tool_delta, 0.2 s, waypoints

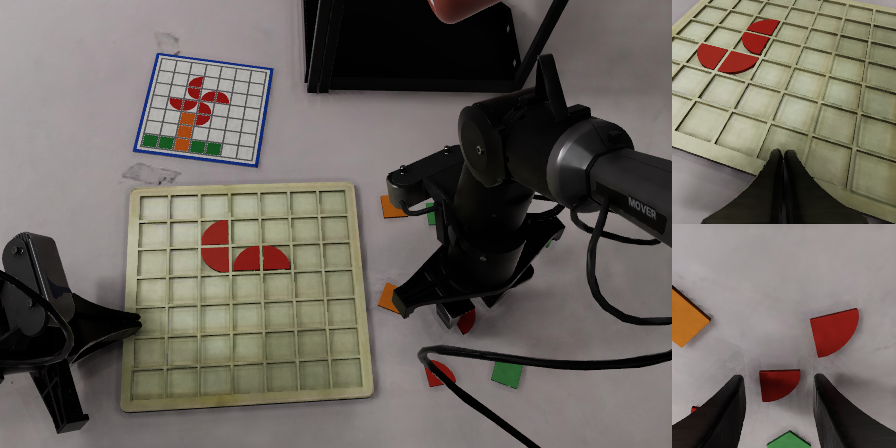R 187 679 274, 8 99 -12, 87 -1 49, 37. L -121 687 242, 77 55 32, 40 -2 -92, 0. Camera 702, 9 89 45, 100 -10 0

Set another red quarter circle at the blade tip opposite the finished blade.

R501499501500502500501 L471507499499487496500
